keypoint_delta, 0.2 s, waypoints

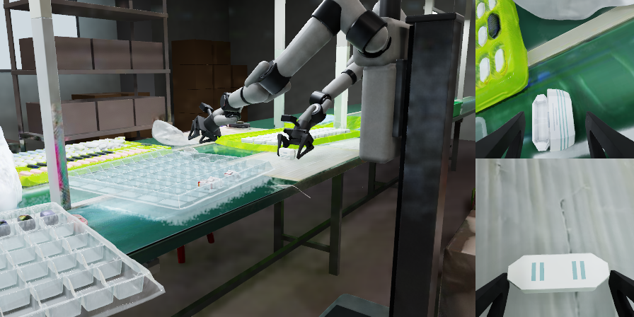R 179 289 1463, -46 73 -50, -73 1 68, 82. L -165 252 1598, -65 62 45, 74 37 56, 50. Camera 304, 0 20 98, 100 1 0

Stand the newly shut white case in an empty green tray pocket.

R482475481531531527523529531 L502504500502501503496497499
